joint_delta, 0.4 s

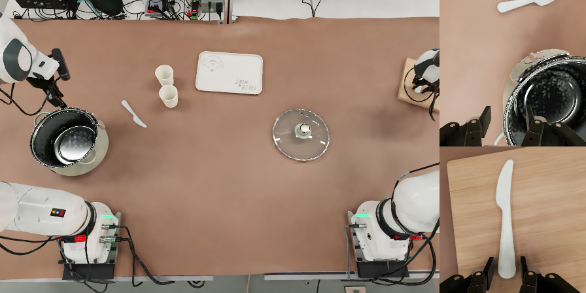R joints -16 33 -12 -118 18 165 -10, 565 -847 35, 22 -14 -97, -54 -84 0, 39. L joints -9 -8 24 -143 6 131 73, 421 645 177, -9 0 -100, -89 -45 8, 51. Camera -93 68 1033, 36 -1 -93, -1 -100 1

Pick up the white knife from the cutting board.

R500500500500500500500499 L512440530436534562650501
